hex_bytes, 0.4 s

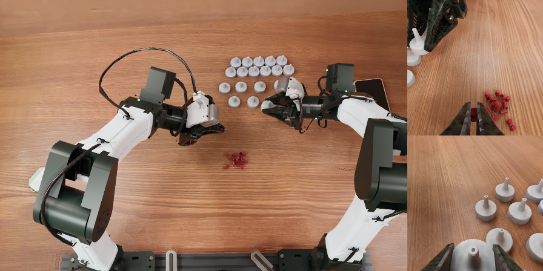R 147 841 367, -86 45 23, 29 5 96, 32. L 16 791 286, 88 48 -6, -4 -5 -100, 7. Camera 911, -2 95 32, 100 3 0

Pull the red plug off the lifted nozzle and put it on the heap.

68F96165266B80C8D6C6F6289219907EB78281BFFF
